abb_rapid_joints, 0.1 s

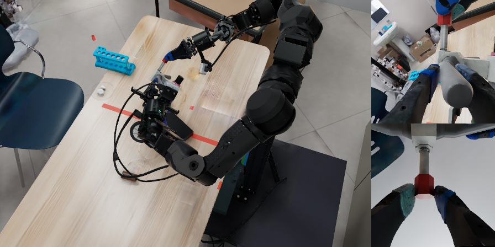R joints 48 59 -67 112 -71 19 0, 367 -55 304, 74 58 -34, -27 72 64, 19. L joints -47 -44 66 74 -10 -24 -38, 361 31 283, 33 -94 -8, -78 -22 -59, 15. Camera -20 739 1240, 21 -52 -83, -93 -38 0
T_ROB_R: MoveAbsJ [47.5,58.6,-67.5,111.6,-71.3,19.0,0.0], vmax, fine, tool0;
T_ROB_R: g_MoveTo 18.6;
T_ROB_L: MoveAbsJ [-47.3,-44.1,65.6,74.5,-10.0,-23.5,-38.4], vmax, fine, tool0;
T_ROB_L: g_MoveTo 14.6;

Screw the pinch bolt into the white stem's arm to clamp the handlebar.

T_ROB_R: MoveAbsJ [47.4,57.0,-67.9,110.2,-71.7,18.9,-0.2], vmax, fine, tool0;
T_ROB_R: g_MoveTo 0.0;
T_ROB_L: g_MoveTo 0.0;
